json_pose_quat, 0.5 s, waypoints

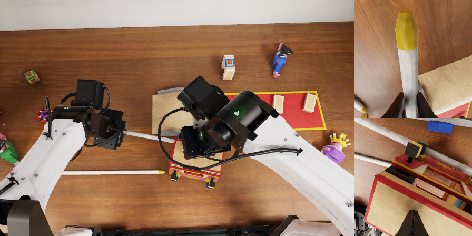R 221 -17 193, 2 26 -96, 16 -95 -25, 0. L 302 177 90, 19 -31 -93, 94 -22 26, 11. Camera 66 30 793, 36 -1 -93, -3 -100 0
{"right": {"position": [0.221, -0.017, 0.193], "rotation": [0.131, -0.988, -0.079, -0.023], "gripper": 0.000}, "left": {"position": [0.302, 0.177, 0.090], "rotation": [0.182, 0.781, 0.597, -0.018], "gripper": 0.011}}

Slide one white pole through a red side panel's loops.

{"right": {"position": [0.217, -0.024, 0.183], "rotation": [0.115, -0.990, -0.078, -0.009]}, "left": {"position": [0.294, 0.141, 0.091], "rotation": [0.185, 0.781, 0.596, -0.015], "gripper": 0.010}}
